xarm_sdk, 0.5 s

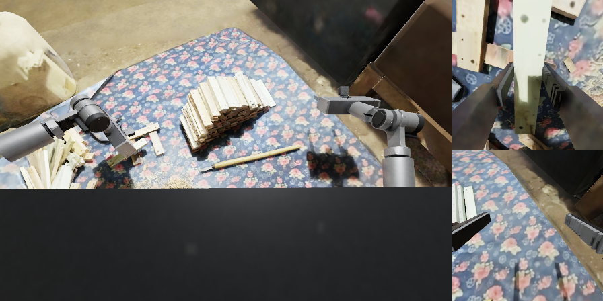R 653 -399 168, 73 -1 -68, -1 -100 1, 92. L 491 368 60, 2 -2 -100, -77 -64 0, 30. Base. Camera 145 -1 842, 40 -1 -92, -1 -100 0
right.set_servo_cartesian([653.4, -399.0, 167.6, 179.5, -46.9, -0.2])
right.set_gripper_position(850)
left.set_servo_cartesian([491.5, 368.2, 59.7, -180.0, -1.8, -50.0])
left.set_gripper_position(281)
base.move(0.0, 0.0, 0.0)

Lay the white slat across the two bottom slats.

right.set_servo_cartesian([653.4, -398.8, 167.7, 179.5, -46.8, -0.1])
left.set_servo_cartesian([504.4, 306.2, 37.4, -179.7, -1.0, -64.3])
left.set_gripper_position(0)
base.move(0.0, 0.0, -0.1)
